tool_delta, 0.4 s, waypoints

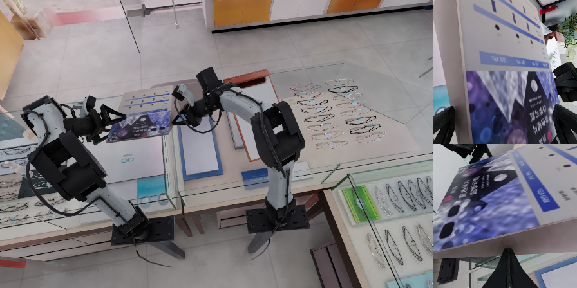R -158 713 489, -87 46 -18, 7 48 87, 0. L -356 694 467, 66 60 45, 63 -77 11, 98. Camera 1090, -2 87 49, 100 2 0

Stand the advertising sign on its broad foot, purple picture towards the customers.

R531506492503499532500 L550533498488502455500
